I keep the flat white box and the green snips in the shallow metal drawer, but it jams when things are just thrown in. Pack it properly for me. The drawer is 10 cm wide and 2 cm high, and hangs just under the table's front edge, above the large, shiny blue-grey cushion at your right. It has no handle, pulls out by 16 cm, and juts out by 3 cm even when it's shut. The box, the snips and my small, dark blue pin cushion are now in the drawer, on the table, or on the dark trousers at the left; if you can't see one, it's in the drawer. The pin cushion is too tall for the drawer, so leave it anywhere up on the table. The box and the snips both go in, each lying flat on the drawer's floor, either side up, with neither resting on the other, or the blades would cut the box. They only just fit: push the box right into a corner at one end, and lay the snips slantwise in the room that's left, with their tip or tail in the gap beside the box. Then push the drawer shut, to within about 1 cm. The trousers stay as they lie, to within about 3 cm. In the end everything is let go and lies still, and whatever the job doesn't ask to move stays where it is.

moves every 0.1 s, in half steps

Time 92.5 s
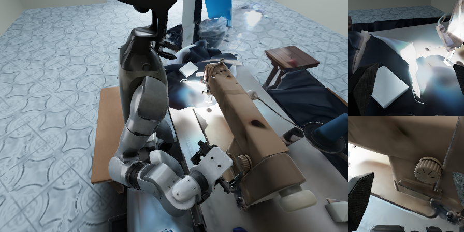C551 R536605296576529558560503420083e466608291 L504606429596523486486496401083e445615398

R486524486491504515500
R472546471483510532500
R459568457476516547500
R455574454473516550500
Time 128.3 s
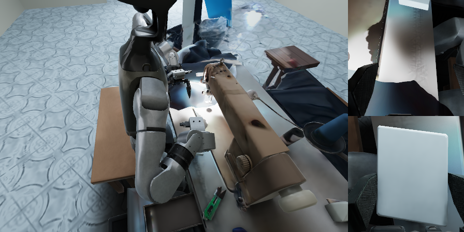C551 R517644325495589545600504503069e488595276 L506631375521562425404500472082e467574432

R531480424506562489490
R531482420504562488490
R530484416504562490490
R524488415503564492490
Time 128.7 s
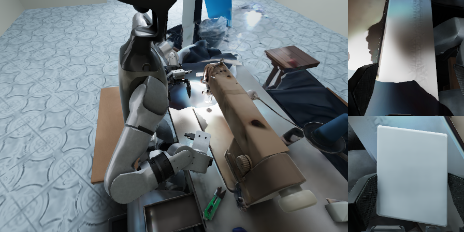C551 R519643310515589543593502464069e472593276 L506631375521562425404500472082e467574432

R516490413503564494490
R502494413501564496490
R493494410501566496490
R475496405501566496490
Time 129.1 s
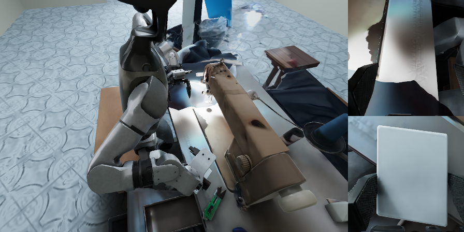C551 R518643295531589534572502430069e461593281 L506631375521562425404500472082e467574432

R464498401501566496490
R452500399499564496490
R444500399499564496490
R449498415499554496490
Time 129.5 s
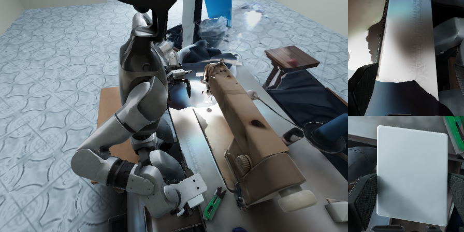C551 R509644278542589519539501408069e452592289 L506631375521562425404500472082e467574432

R459496430498544498490
R478508460498526498490
R487522480498512498490
R495534491
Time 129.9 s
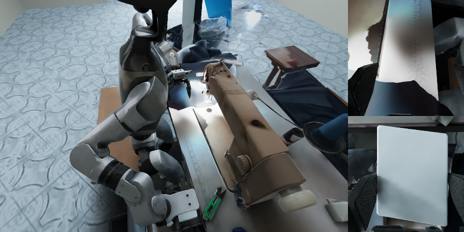C551 R505647272545588513524502403069e450594292 L506631375521562425404500472082e467574432

R499540496
R499536496
R496530497
R497516495
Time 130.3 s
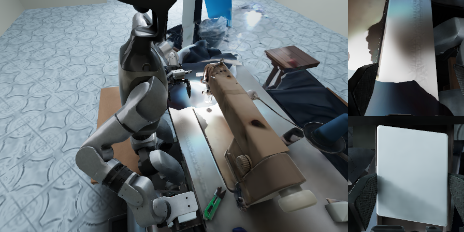C551 R505653272545588513525501403069e451596292 L506631375521562425404500472082e467574432

R497506495
R499498496
R501496496
R501496496
R500496498
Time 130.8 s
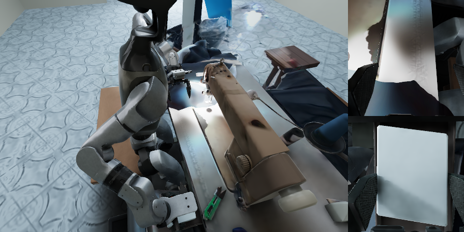C551 R505654272545588513525501403069e451597292 L506631375521562425404500472082e467574432

R501496496
R500496498
R500498498
hold
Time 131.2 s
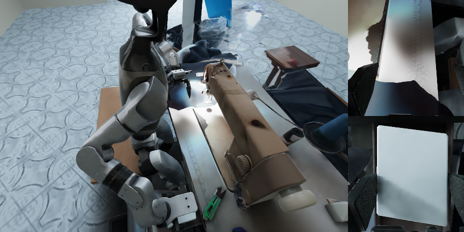C551 R505654272546588512525501403069e451597293 L506631375521562425404499472082e467574432

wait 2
R500504500
R500508500
R498520500
R500528500
R500530500
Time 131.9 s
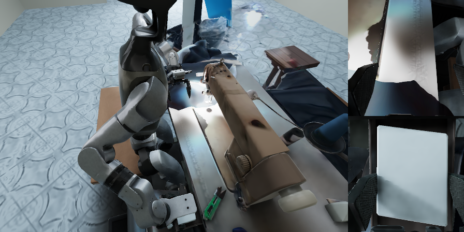C551 R505656271546588512524500403069e452598293 L506631375521562425404499472082e467574432

R500526502
R500520502
R500516502
R500512502500500500514
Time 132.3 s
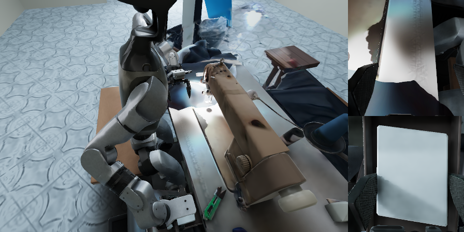C551 R505659271546588512524500403070e453599293 L506631375521562425404499472082e467574432

R501508504500500500507
R501504504
R502504502
R502504502
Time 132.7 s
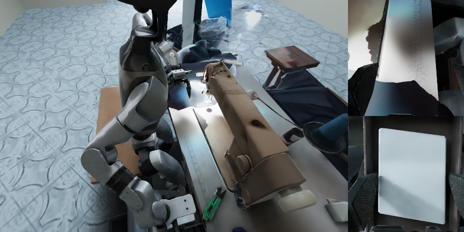C551 R505659272546588512525500403072e453599293 L506631375521562425404499472082e467574432

R502506502
R500504502
R500504502
R498504502
R498504502
R498504502
R498504502
R498504502
R498504502
R498504502
R498504502
R498504502
R498504502
R498504502
R496482499
R494458499
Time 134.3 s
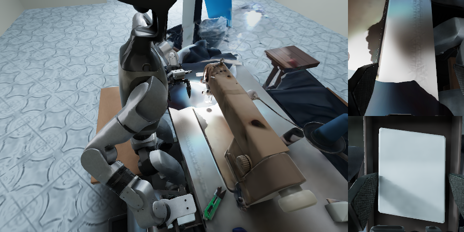C551 R505658271546588511524499403074e452598293 L506631375521562425404499472082e467574432

R459452491501500508489
R430458484500500514487
R424474483500500514486
R437482488500500510492
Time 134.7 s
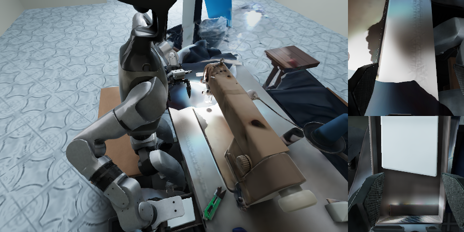C551 R493652268538592509524499403058e447591294 L506631375521562425404499472082e467574432

R467490492
R483494495
R494496499
R496498499
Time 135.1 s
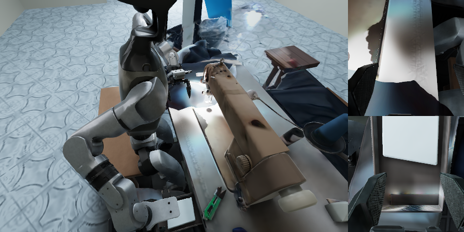C551 R491652268537593509524500403056e446590295 L506631375521562425404499472082e467574432

R496498499
R496498499
R496498499
hold
hold
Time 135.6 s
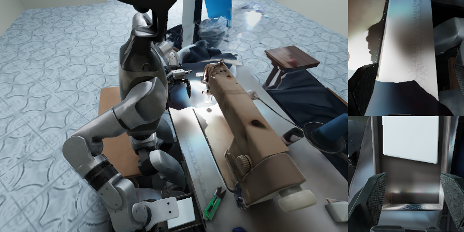C551 R490651268537593509524500403056e446590295 L506631375521562425404499472082e467574432

hold
hold
R502510502497510516489
R503520505495520530489
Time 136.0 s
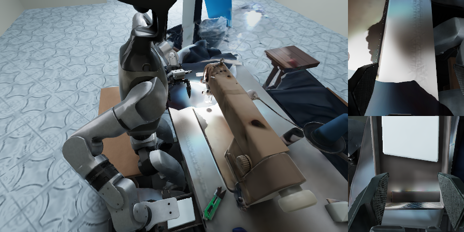C551 R490652268533594508521501402048e447590294 L506631375521562425404499472082e467574432

R505526509494524534486
R499526508494524534491
R493532503494514521495
R496538499496506512500
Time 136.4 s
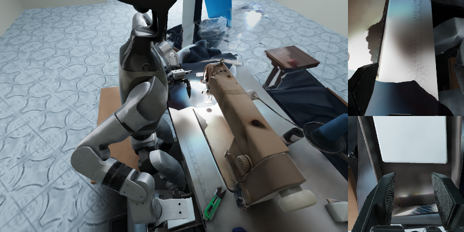C551 R491657269519598504509502400037e451594290 L506631375521562425404499472082e467574432

R504530501
R514516500
R522506502
R527502496
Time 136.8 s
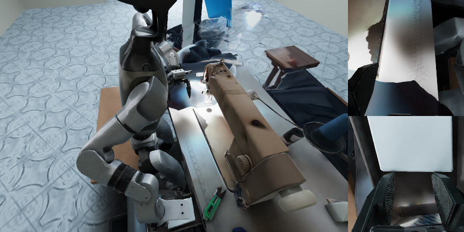C551 R493659270518598504508503400037e453596290 L506631375521562425404499472082e467574432

R531500495498500502500
R535500496
R535500496
R535500496498502502500
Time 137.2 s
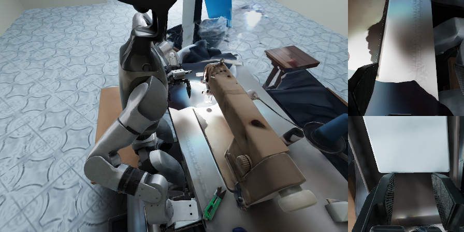C551 R499659269518598503507502400037e457598287 L506631375521562425404499472082e467574432

R533502497
R529502497
R519502497
R512500498
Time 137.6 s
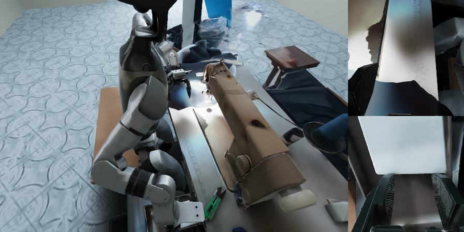C551 R502659268516599503506502400037e461600286 L506631375521562425404499472082e467574432

R512500500
R510500502
R510500502
R510500502
R510498502
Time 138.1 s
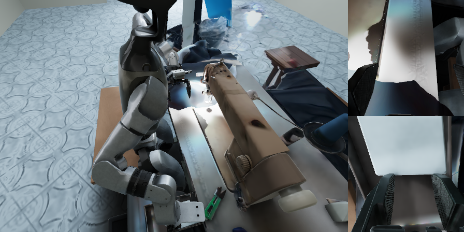C551 R503659268516599503506502400037e461600286 L506631375521562425404499472082e467574432

R508498501
R504498499
R504498499
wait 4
R498472500501502496500
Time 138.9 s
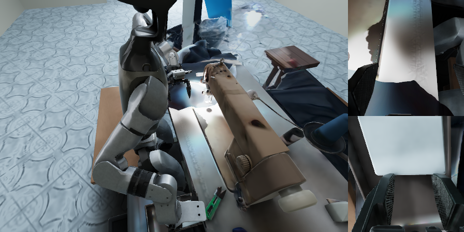C551 R503659268517599502507501400037e461599285 L506631375521562425404499472082e467574432

R494444499501502492500
R494416501502502488500
R491408507504502487500
R518432511507482485500
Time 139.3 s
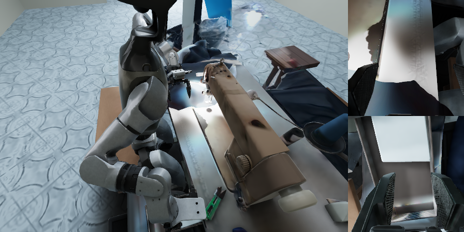C551 R503645268524597501509499400037e457594284 L506631375521562425404499472082e467574432

R544460515509464485500
R562486520510450487508
R565496521510448489508
R567502523512446490510
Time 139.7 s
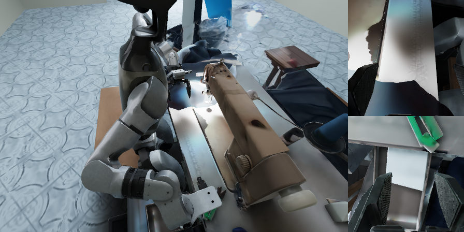C551 R516641271531594513540500408045e462591280 L506631375521562425404499472082e467574432

R565504521511448492506
R563504521510448491507
R564502519508448491505
R551504512507456493505
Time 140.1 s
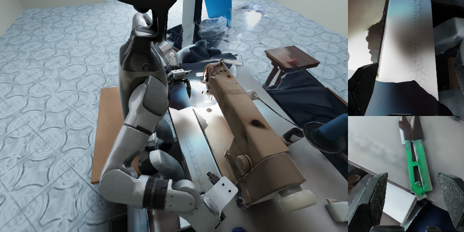C551 R529640275530591528568500427054e472591275 L506631375521562425404499472082e467574432

R539506508507464495500
R516506503504482499500
R502506498502494500500
R496504497
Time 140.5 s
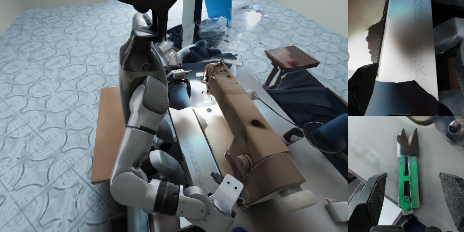C551 R533641276528590534578499437055e477592274 L506631375521562425404499472082e467574432

R497504495
R497502495
R497502495
hold
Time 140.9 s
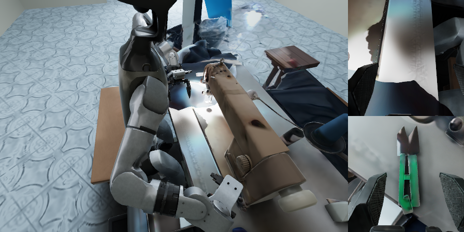C551 R532641276528590533577500436055e477592274 L506631375521562425404499472082e467574432

hold
hold
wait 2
R497508504504500499495
R497514508507498495495
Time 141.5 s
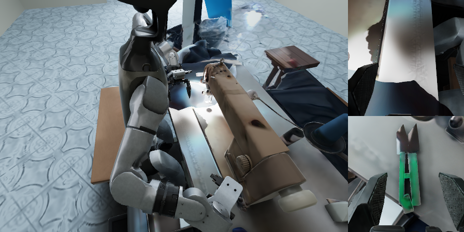C551 R532642276529590534576500435053e477592275 L506631375521562425404499472082e467574432

R499528508507498497500
R501536506
R502536502
R500532500
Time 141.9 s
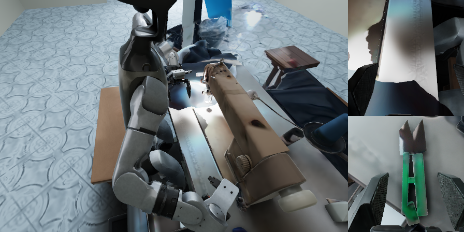C551 R532647277529588537576502435051e477595276 L506631375521562425404499472082e467574432

R500524500
R500518502
R502510502498498500460
R502504502498496498460
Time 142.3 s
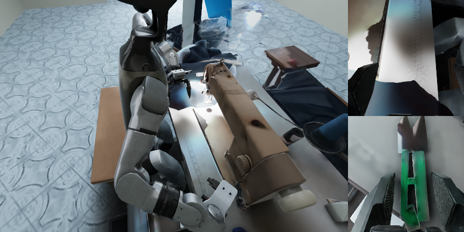C551 R532650276529588537576502435030e477596276 L506631375521562425404499472082e467574432

R502504502498498500471
R502502502500498500487
R500502502500498500487
R500502502500498500487
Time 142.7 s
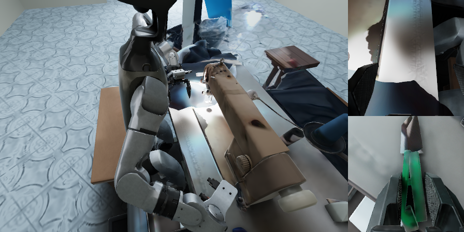C551 R532650277529588537577501436022e477596276 L506631375521562425404499472082e467574432

hold
hold
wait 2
R496470499
R494440497
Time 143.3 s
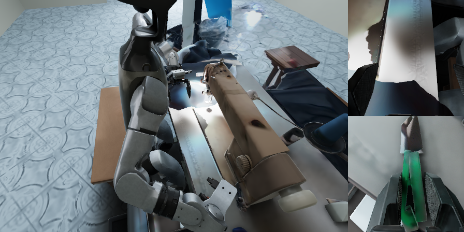C551 R531648276528589536577501436022e476595276 L506631375521562425404499472082e467574432

R447442487
R408460483503498494490
R374482477503496494490
R381484474500492490490
